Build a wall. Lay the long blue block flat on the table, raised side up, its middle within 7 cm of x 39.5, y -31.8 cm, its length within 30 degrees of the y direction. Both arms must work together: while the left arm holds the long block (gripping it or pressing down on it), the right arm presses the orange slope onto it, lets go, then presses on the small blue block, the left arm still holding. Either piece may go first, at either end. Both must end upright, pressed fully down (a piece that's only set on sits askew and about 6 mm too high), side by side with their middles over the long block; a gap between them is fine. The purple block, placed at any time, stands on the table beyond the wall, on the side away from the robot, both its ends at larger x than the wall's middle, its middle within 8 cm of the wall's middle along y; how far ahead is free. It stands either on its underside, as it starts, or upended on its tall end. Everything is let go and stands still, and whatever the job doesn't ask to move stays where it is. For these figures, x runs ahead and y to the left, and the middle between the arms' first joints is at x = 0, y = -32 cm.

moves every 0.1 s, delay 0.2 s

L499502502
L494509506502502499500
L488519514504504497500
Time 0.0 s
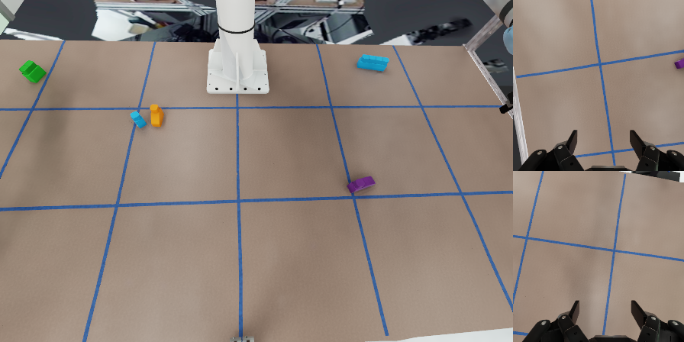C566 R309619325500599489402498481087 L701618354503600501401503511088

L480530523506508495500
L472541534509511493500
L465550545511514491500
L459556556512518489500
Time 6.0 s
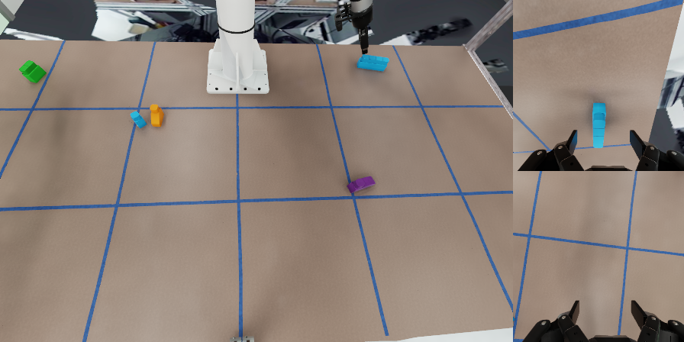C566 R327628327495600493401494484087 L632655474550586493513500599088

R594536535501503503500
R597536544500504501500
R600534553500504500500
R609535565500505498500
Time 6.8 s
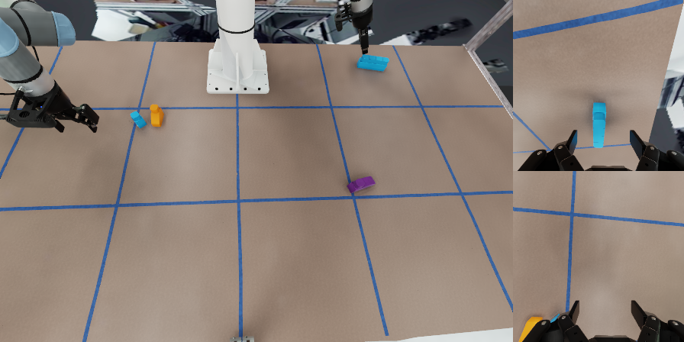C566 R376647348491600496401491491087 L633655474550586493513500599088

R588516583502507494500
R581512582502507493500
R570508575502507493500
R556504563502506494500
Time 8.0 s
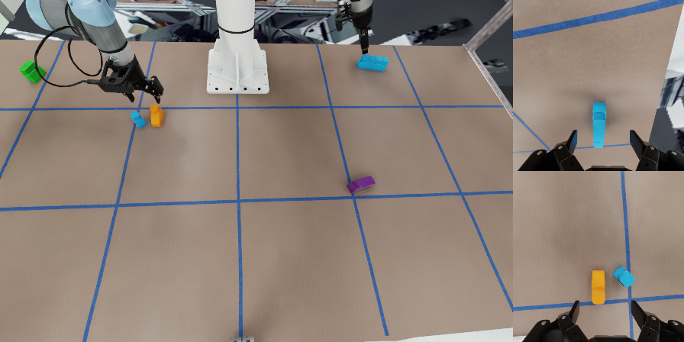C566 R414654385500600500400500502087 L633655474550586493513500599088

hold
hold
hold
hold
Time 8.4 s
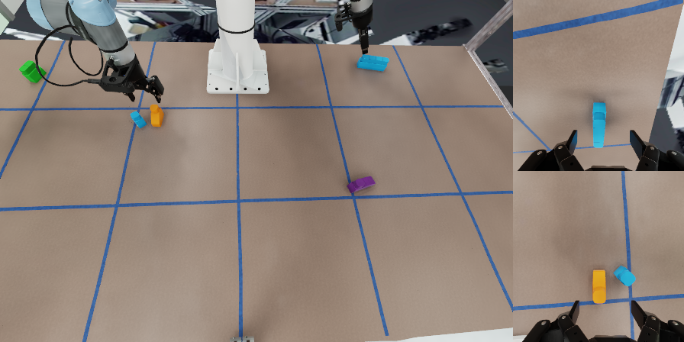C566 R414654385500600500400500502087 L633655474550586493513500599088

L505517498
L515548494500502500500
L520564490
L518556491
L513540493
L508523495
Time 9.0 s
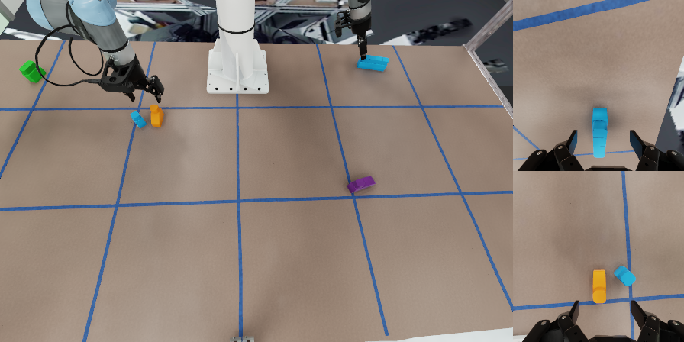C566 R414654385500600500400500502087 L635664473550586493514500599088

L504511497
L502505498
L501502499
hold
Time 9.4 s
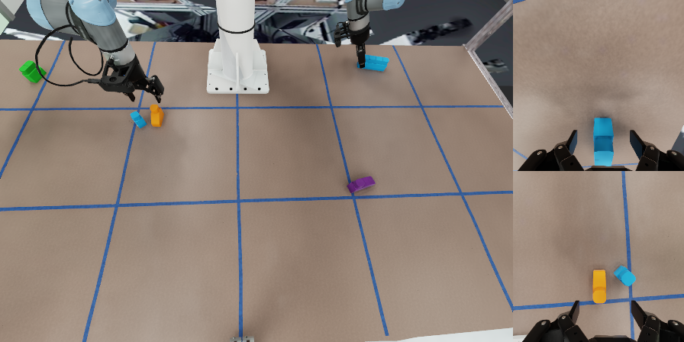C566 R414654385500600500400500502087 L638671471550586492515500599088

hold
L499498501
L499498501
L499498501
L499498501
hold
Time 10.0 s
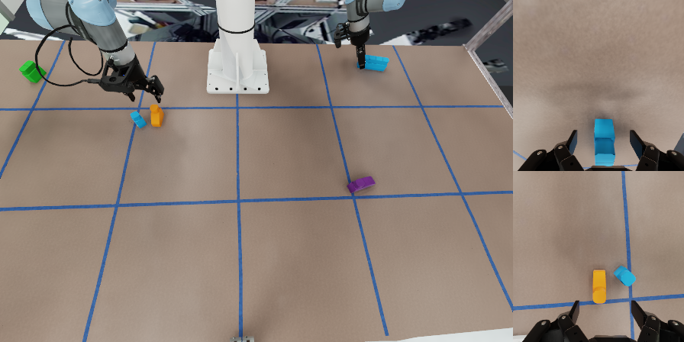C566 R414654385500600500400500502087 L638672471550586492515500599088

hold
hold
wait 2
R500501500500500500462
R500502500500500500462
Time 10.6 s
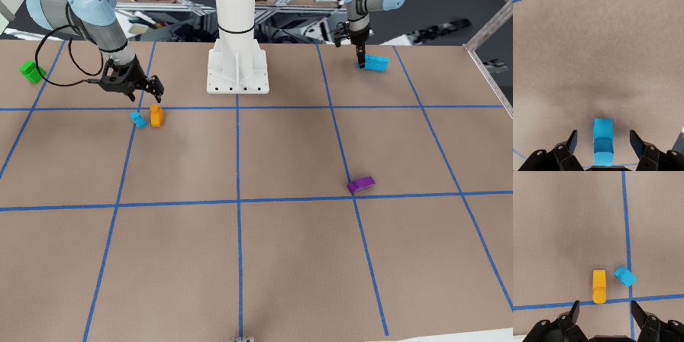C566 R414654385500600500400500502087 L638671471550586492515500599088

R501503499500500500463
R501503499
R502503499500500500476
R503503499500500500490
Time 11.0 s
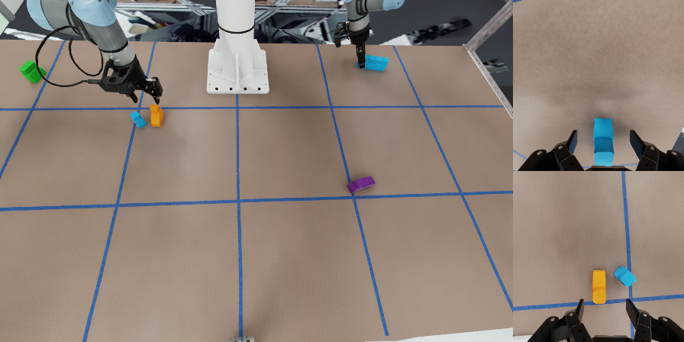C566 R414654385500600500400500502067 L638671471550586492515500599088

R503503499
R503503499
R503503499
R503503499
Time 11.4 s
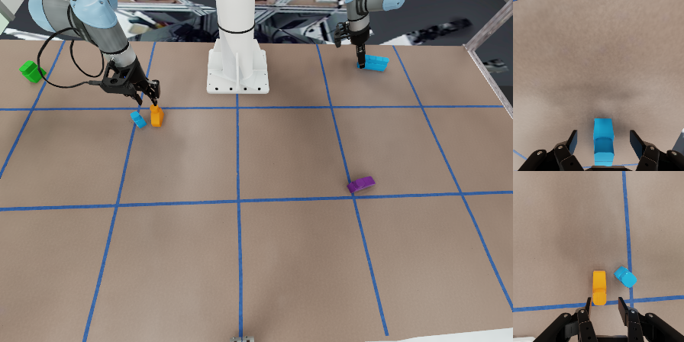C566 R414655384500600500400500502050 L638671471550586492515500599088

R503503499
R503503498
R503503498
R503503498
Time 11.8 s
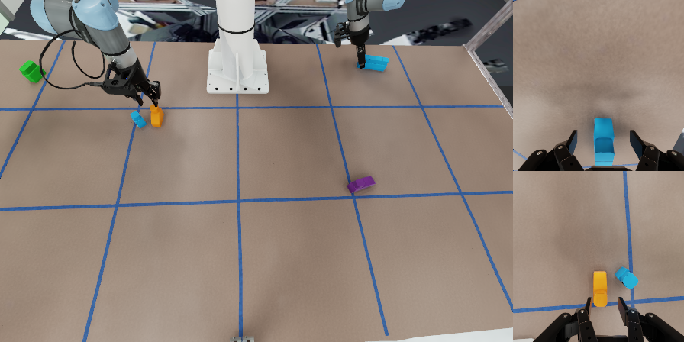C566 R415656384500600500400500502050 L638671471550586492515500599088

R503503498
R503503499
R503503499
R502503499
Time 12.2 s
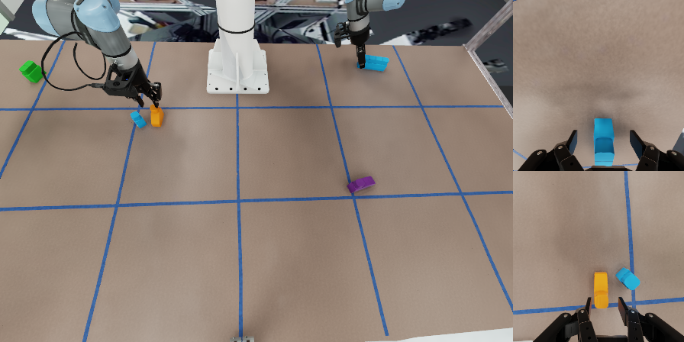C566 R415657384500600500400500502050 L638671471550586492515500599088

R502503499
R502503499
R502503499
R502503499
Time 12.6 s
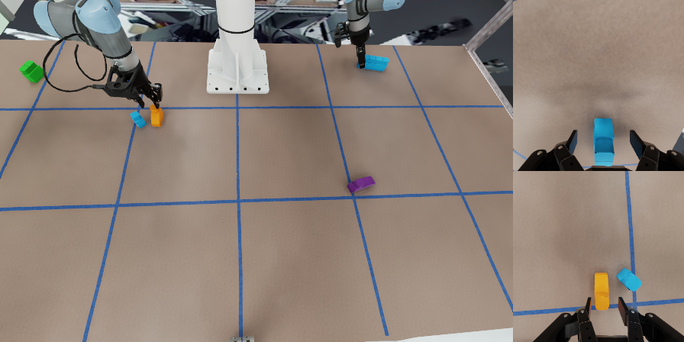C566 R416658384500600500400500502050 L638671471550586492515500599088

R502503499
R503503499
R503503499
R503504499
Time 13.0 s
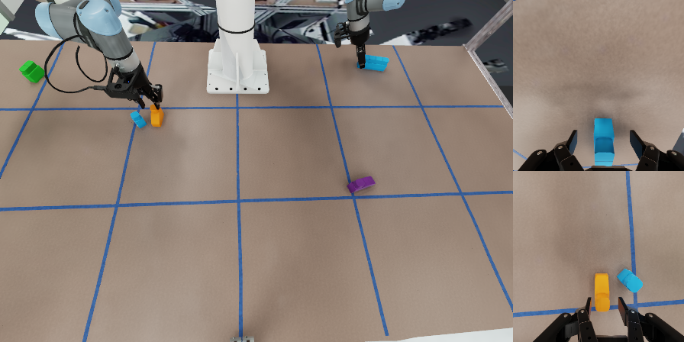C566 R416658383500600500400500502050 L638671471550586492515500599088

R502503499
R502503500
R502503500
R502503500
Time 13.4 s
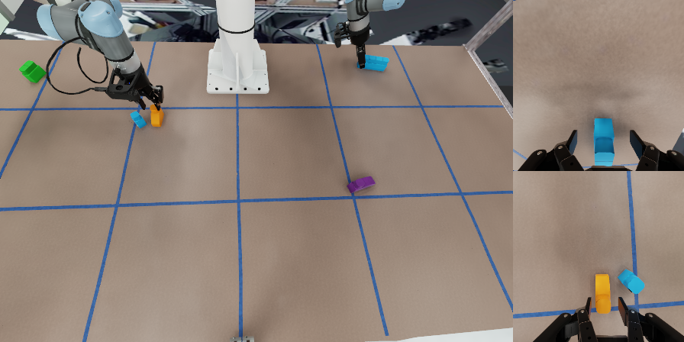C566 R416659383500600500400500502050 L638671471550586492515500599088

R502504500
R502504500
R502504500
R502504500
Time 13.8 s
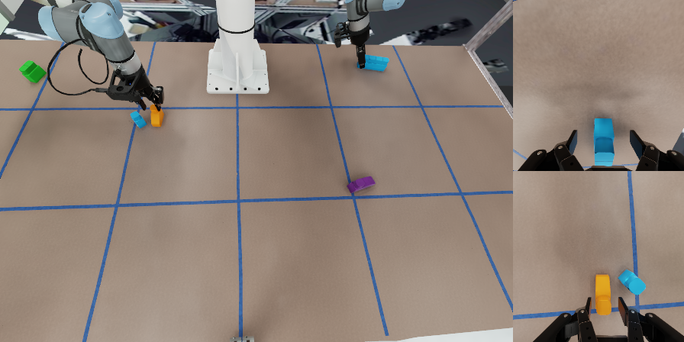C566 R416660383500600500400500502050 L638671471550586492515500599088

R502504500
R502503500
R501503500
R501503500
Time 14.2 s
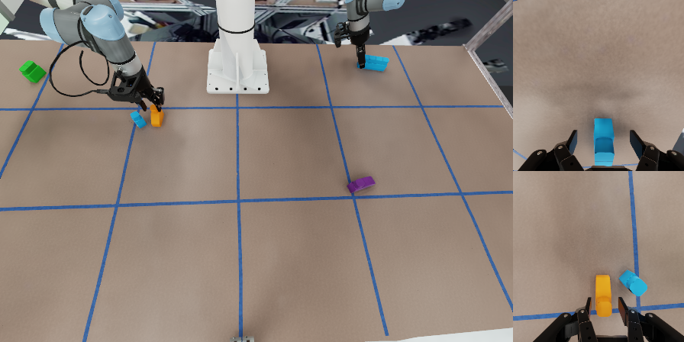C566 R416661383500600500400500502050 L638671471550586492515500599088

R501504500
R501504500
R502504500
R502504500
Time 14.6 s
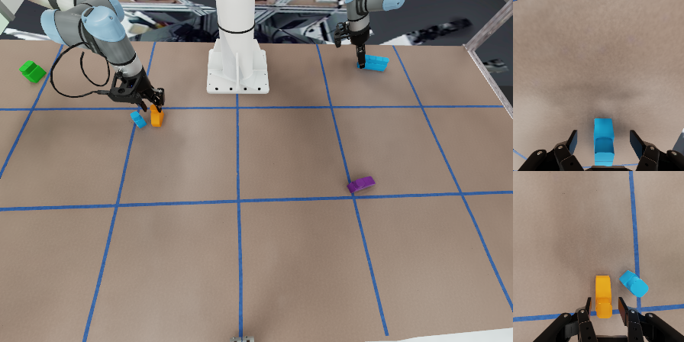C566 R416662383500600500400500502050 L638671471550586492515500599088

R502504500
R501504501
R501504501
R501504501
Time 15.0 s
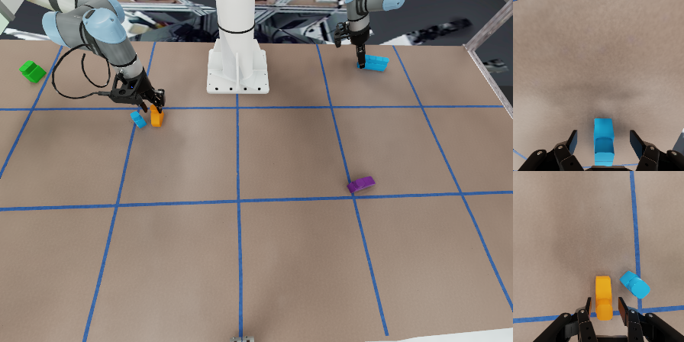C566 R416663383500600500400500502050 L638671471550586492515500599088

R501504500
R501504500
R501504500
R502504500
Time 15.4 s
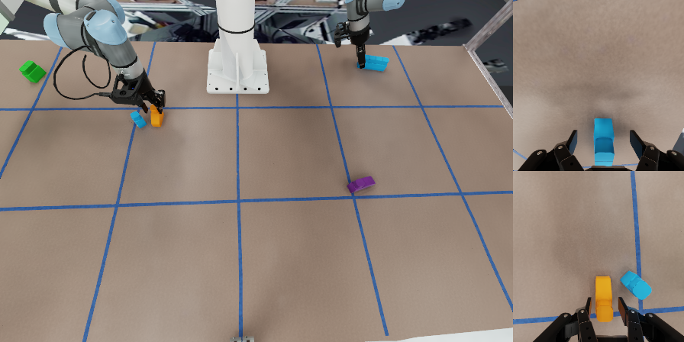C566 R416664383500600500400500502050 L638671471550586492515500599088

R502504500
R502504500
R502504500
R501503501
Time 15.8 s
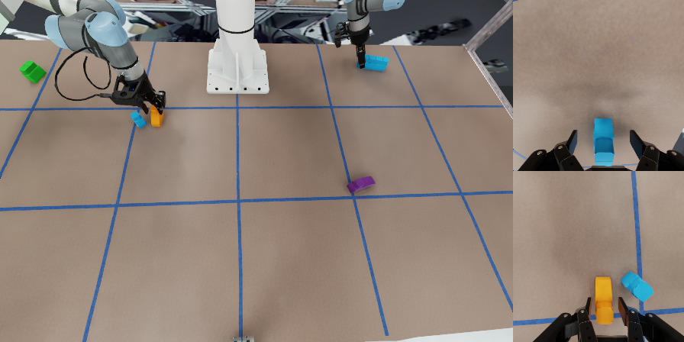C566 R416665383500600500400500502050 L638671471550586492515500599088

R501503501
R501503501
R501503500
R501504500
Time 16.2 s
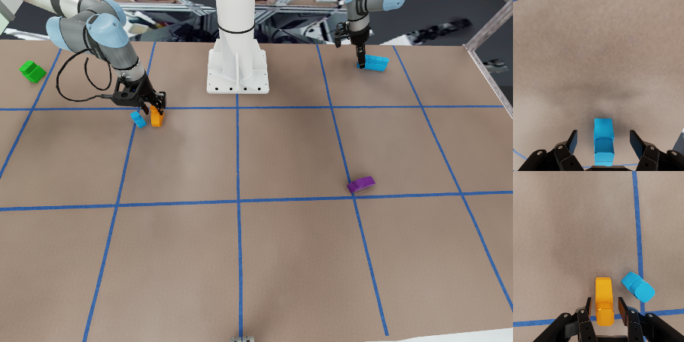C566 R416666383500600500400500502050 L638671471550586492515500599088

R501504500
R502504500
R502504500
R502504500
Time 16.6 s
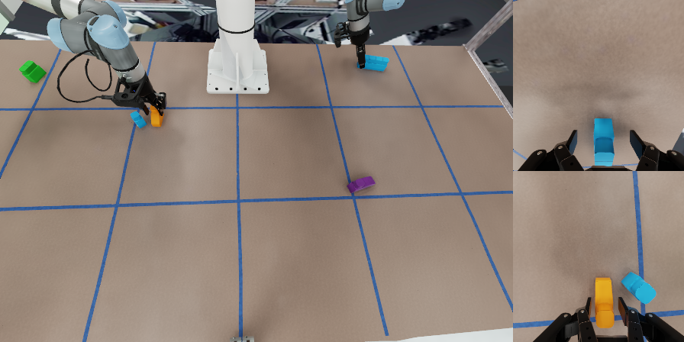C566 R416667383500600500400500502050 L638671471550586492515500599088

R502503501
R501503501
R501503501
R501504500
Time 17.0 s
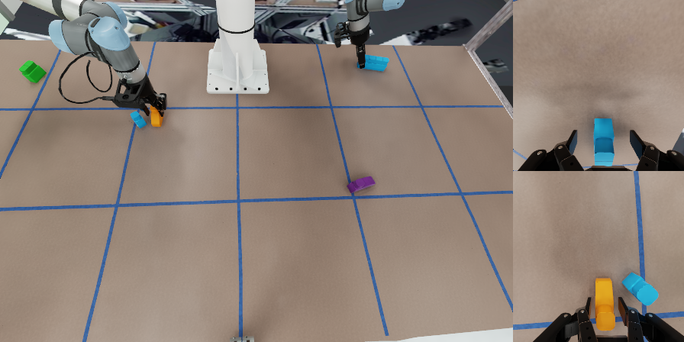C566 R416668383500600500400500502050 L638671471550586492515500599088

R501504500
R501504500
R502504500
R502504500
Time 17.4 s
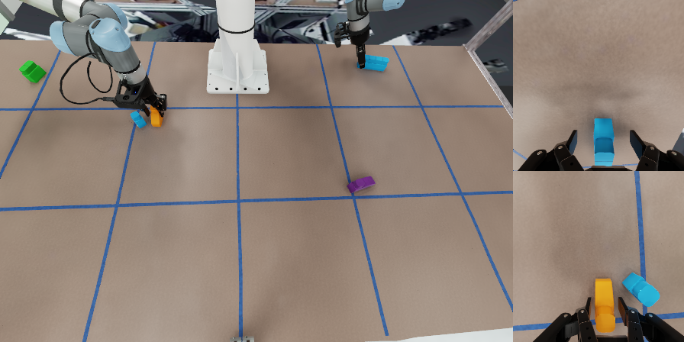C566 R416669383500600500400500502050 L638671471550586492515500599088

R502504500
R502503500
R501502501
R501501501
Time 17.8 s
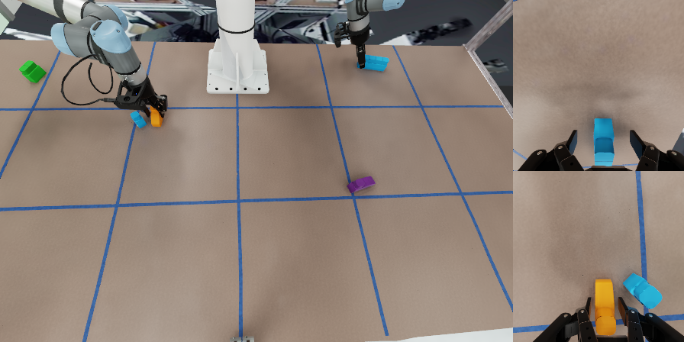C566 R416670383500600500400500502050 L638671471550586492515500599088

R501501501
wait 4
R501500500500499500465 L500500500500500500460
R501499499500499500465 L500500500500500500460
R500499499500499500465 L500500500500500500460
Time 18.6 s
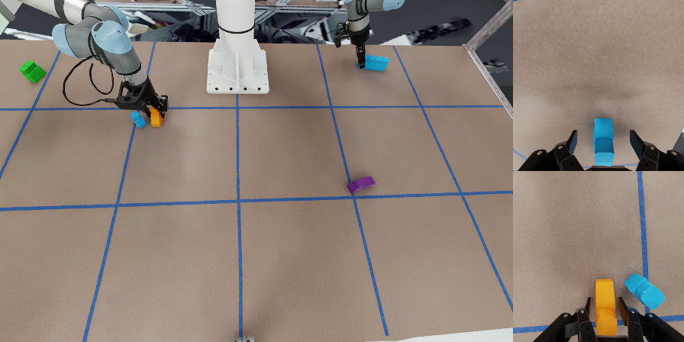C566 R417670383500600500400500502050 L638671471550586492515500599088

R500500499
R499500500500500500478 L500500500500500500460
R499500500500500500483 L500500500500500500460
R499500500500501500483 L500500500500500500467
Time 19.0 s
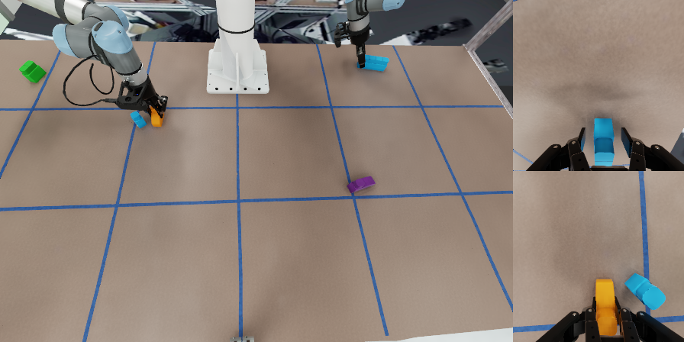C566 R417670383500600500400500501031 L638671471550586492515500599056

R499500500500501500483 L500500500500500500468
L500500500500500500471
L500500500500500500482
R502489499 L500490500500500500484
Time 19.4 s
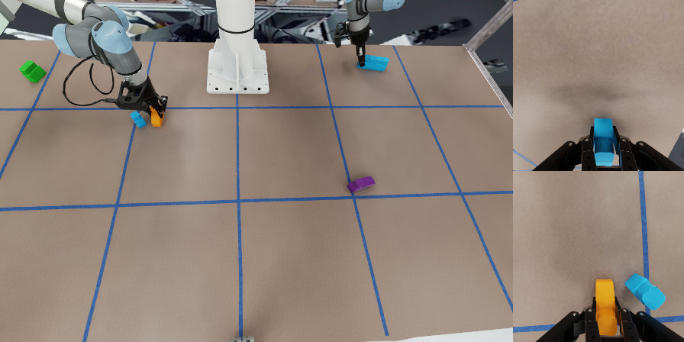C566 R417670383500600500400500502031 L638671471550586492515500599033

R505479498500502500490 L500479500500500500484
R519466493500508500490 L501466499500500500484
R533456488500514500490 L501457499
R548451483500520499490 L501452499
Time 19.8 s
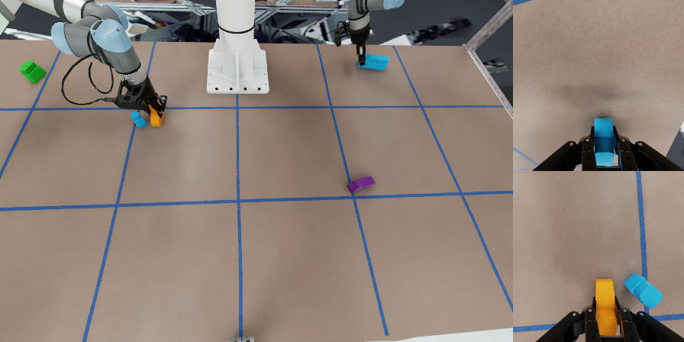C566 R417668383500600500400500503031 L638669472550587493515500599032

R557449479500524499490 L501451499
R563449477500526499490 L500450499
R566449476500528500490 L500451499
R567449476500528500490 L500451499
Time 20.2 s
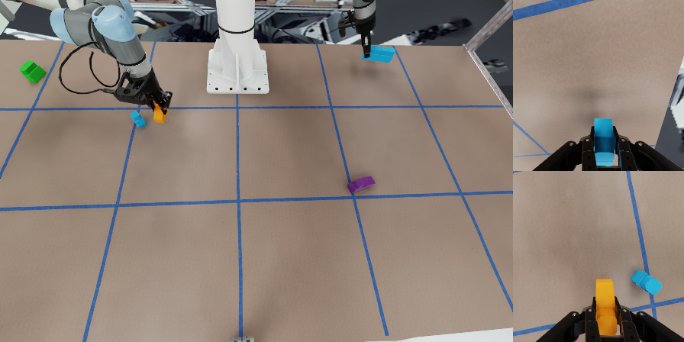C566 R426658379500600500402500518031 L638659472550587493515500599032

R567450476500528500490 L500452499
R560455478500525500490 L500457499
R552461481500522500490 L500463498
R536473486500516500490 L500474498
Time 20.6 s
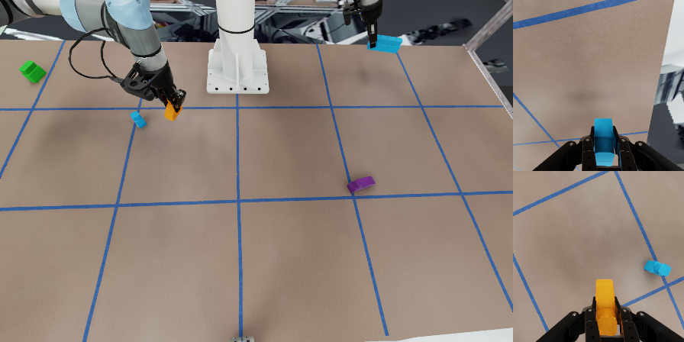C566 R442646373500600500408500540031 L638647472550586493515500599032

R523482491500510500490 L500483499
R513490495500505500490 L500491499
R507495498 L500495499
R504497499 L500498499
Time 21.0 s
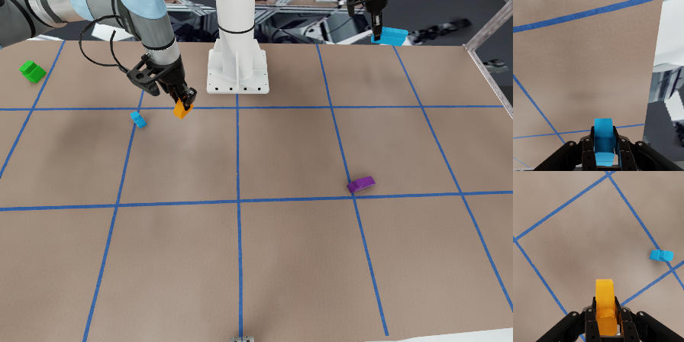C566 R452639370500600500415500553031 L638640471550586493515500599032

R502499500
hold
hold
hold
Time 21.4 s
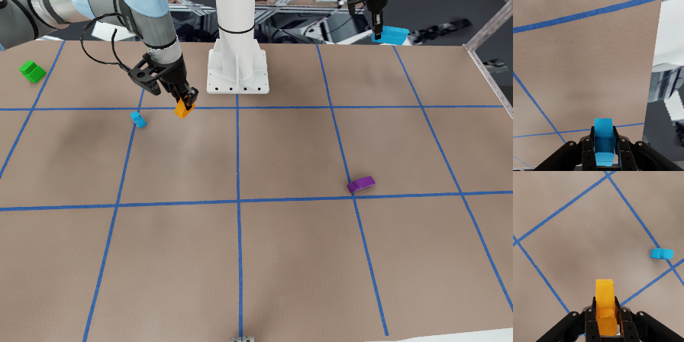C566 R453638369500600500416500555031 L638639471550586493515500599032

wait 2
L499501499498495500490
L498503498495488500490
L495504497492480500490
L493507496488471499490
L489509493485463499490
L485511491482455499490
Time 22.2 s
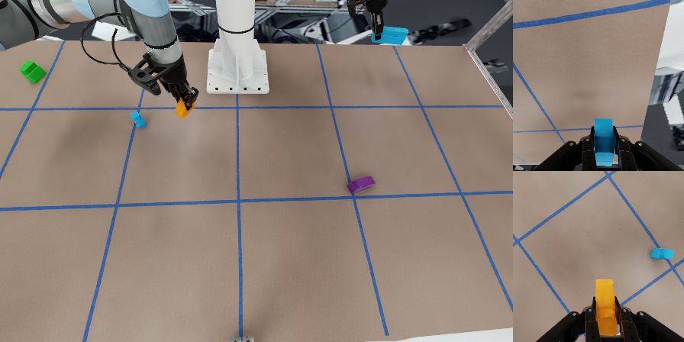C566 R453638369500600500416500554031 L637639471550586493507504600032

L480512487479447500490
L474514483476441500490
L468515477474435500490
L462516470472431501490
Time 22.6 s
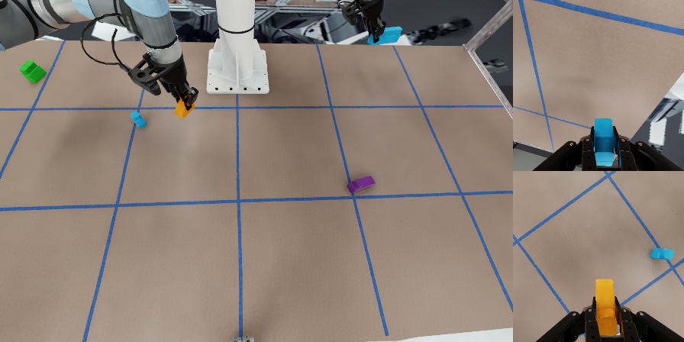C566 R453638369500600500416500554031 L634642469552585499472518594032

L456516463471427501490
L450515454470425502490
L446513444470423503490
L442510435471422504490
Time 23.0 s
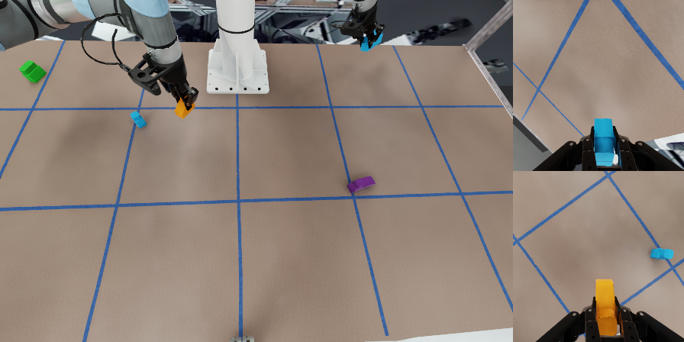C566 R453638369500600500416500554031 L626645462550586509427536558032

L441505425471422505490
L441500416472423506490
L443494408474425507490
L446487403475427508490
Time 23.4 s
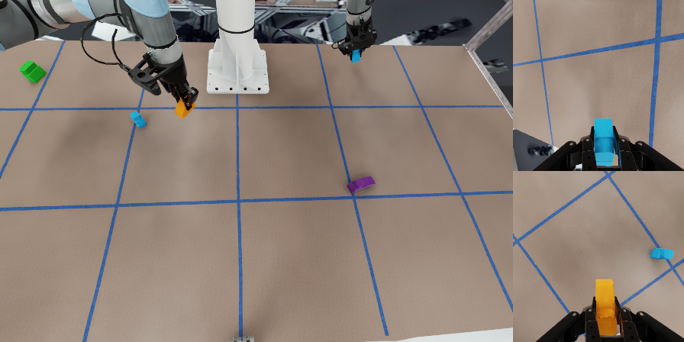C566 R453638369500600500416500554031 L613648448539591515409540493032

L450481399477431510490
L455474398479435510490
L461469400481440511490
L467466405483445511490
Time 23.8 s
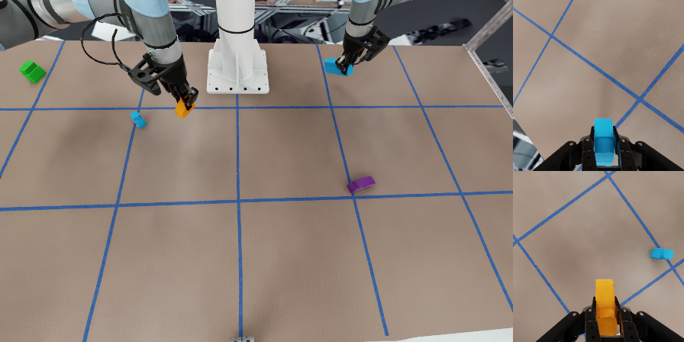C566 R453638369500600500416500554031 L599646425523596514430527434032

L473464412485451511490
L479464421487457510490
L483467432490464509490
L488472446492472508490
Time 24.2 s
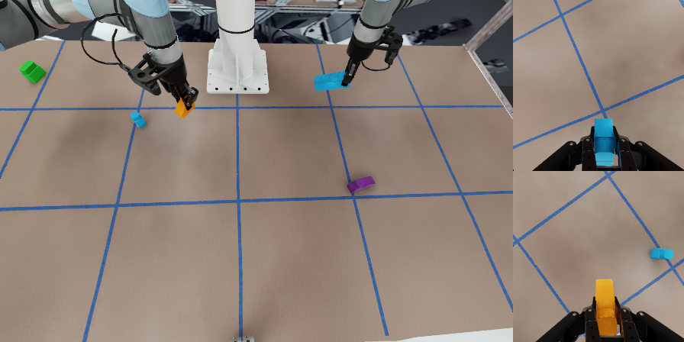C566 R453638369500600500416500554031 L591638402509599507467510406032

L492479461494480506490
L495486475496487504490
L497492485498493502490
L498496492499496501490
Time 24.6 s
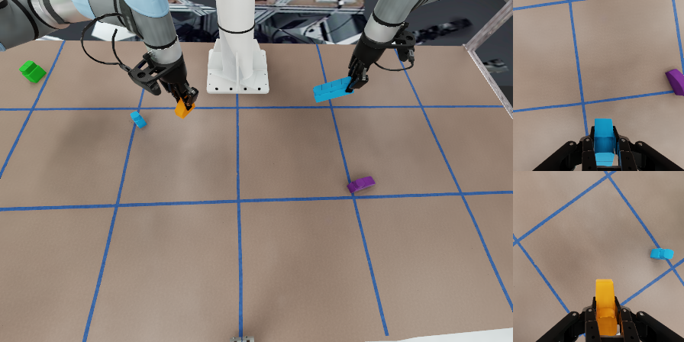C566 R453638369500600500416500554031 L588631389502600501492501400032

L499498496
L499499498
hold
hold
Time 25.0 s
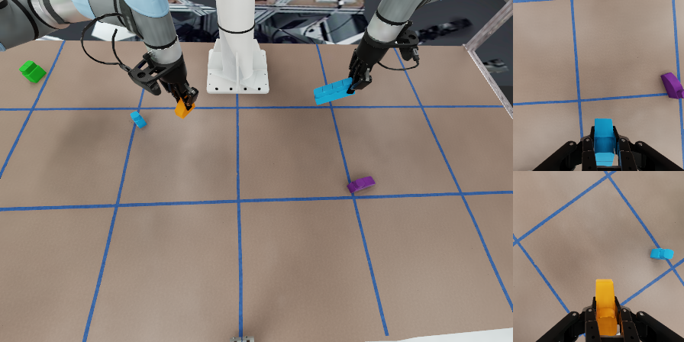C566 R453638369500600500416500554031 L587630386500600500496500400032

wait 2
L496504497500500501490
L483515488498498504490
L463531475497496507490
L438548462495493512490
L412564451494490516490
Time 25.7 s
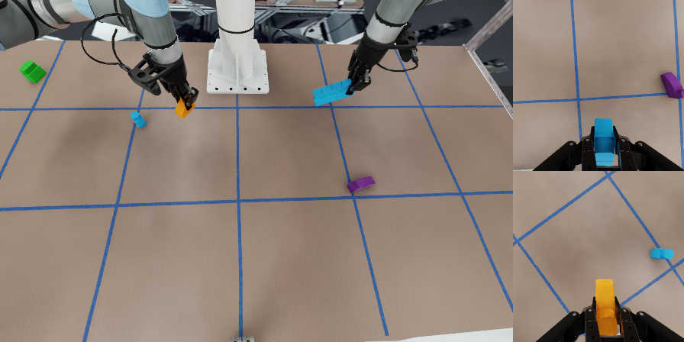C566 R453638369500600500416500554031 L586631385499600500498500400032

L390573445493487520490
L409559456495489517490
L396559457495488519490
L386557459497487522490
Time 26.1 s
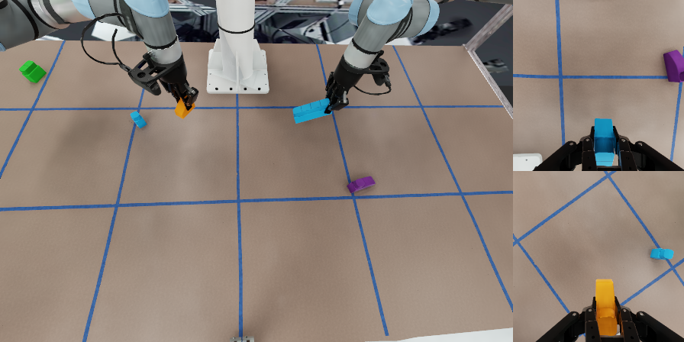C566 R453638369500600500416500554031 L567644374488599494506495400032

L407544469498490518490
L397543470499489520490
L394539474500489520490
L392535477500488521490
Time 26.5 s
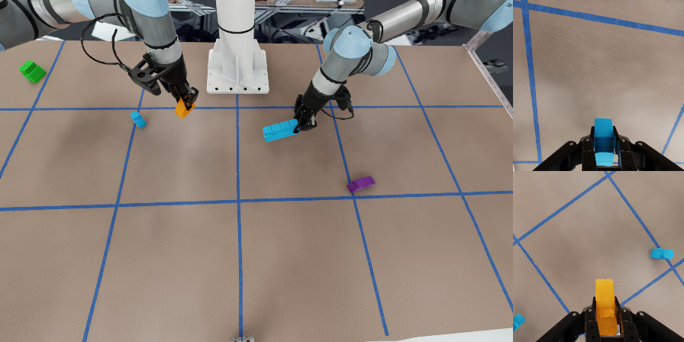C566 R453638369500600500416500554031 L543658363473596489517493402032

L400529482501489520490
L421521488501491516490
L447513493501494511490
L469507497501497506490
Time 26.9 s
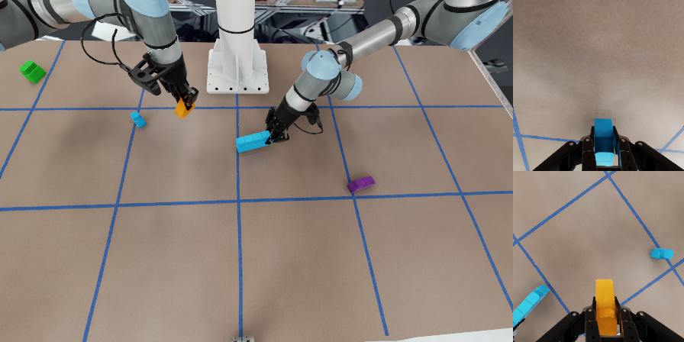C566 R453638369500600500416500554031 L518667357458590486527497404032

L483504500501499503490
L492502501
L496501502
L498501502
